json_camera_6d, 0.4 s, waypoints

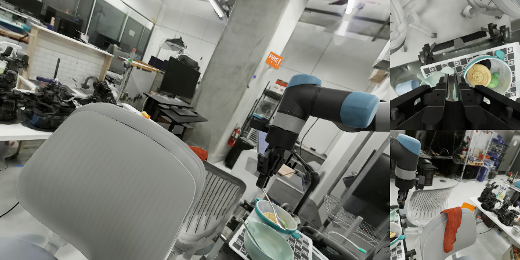R 194 145 542, -33 93 13, 71 16 69, 10. Camera 520, 41 -88 -24
{"arm": {"position": [0.194, 0.145, 0.542], "rotation": [-0.622, -0.322, 0.713, 0.709, 0.155, 0.688], "gripper": 0.010}}

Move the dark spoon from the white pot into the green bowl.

{"arm": {"position": [0.164, 0.202, 0.538], "rotation": [-0.557, -0.281, 0.781, 0.766, 0.189, 0.614], "gripper": 0.000}}
